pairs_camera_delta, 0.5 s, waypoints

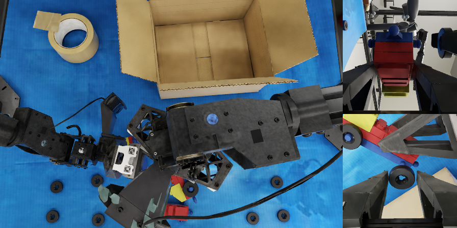R 9 64 469, -3 23 97, -83 -55 11, 27. L -3 102 516, 98 18 0, 4 -22 -98, 31. Camera 681, 2 -21 -98

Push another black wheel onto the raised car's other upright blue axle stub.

R: position x=-2 y=+3 z=+12 rotation rx=-0.1 ry=+0.4 rz=-0.1 grip=-10 | L: position x=+0 y=+2 z=-2 rotation rx=-0.1 ry=+0.3 rz=+0.2 grip=-11
